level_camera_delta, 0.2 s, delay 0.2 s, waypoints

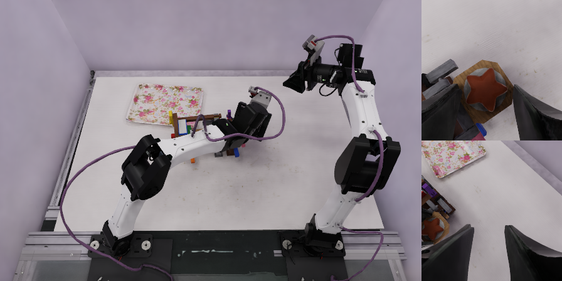R 263 677 659, -75 37 55, 61 7 79, 35. L 149 809 568, 37 53 76, 89 1 -45, 62. Camera 952, 0 85 53, 100 0 0

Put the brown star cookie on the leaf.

R500501501500499501501 L496468495501500497500
